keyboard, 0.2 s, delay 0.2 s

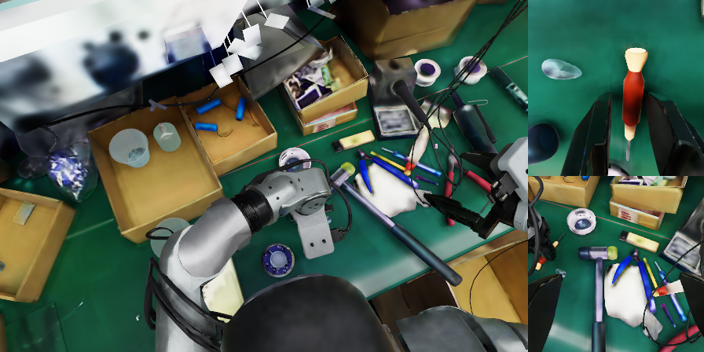R 264 443 168, -55 59 59, 73 0 68, 82. L 69 638 160, 1 100 -1, -96 1 -27, 23. Camera 651, 0 93 36, 100 0 0

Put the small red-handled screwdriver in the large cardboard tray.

L> x23
